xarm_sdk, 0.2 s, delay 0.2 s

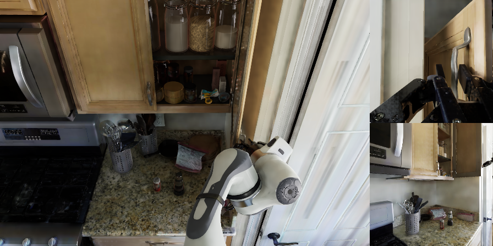R 468 -436 605, 90 12 -42, -14 99 0, 26. Camera -247 -249 1290, 77 3 -64, 4 -100 0
arm.set_servo_cartesian([467.9, -436.2, 604.9, 179.7, 65.5, -172.4])
arm.set_gripper_position(249)

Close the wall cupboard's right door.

arm.set_servo_cartesian([466.6, -436.1, 604.8, 180.4, 65.1, -171.8])
arm.set_gripper_position(0)
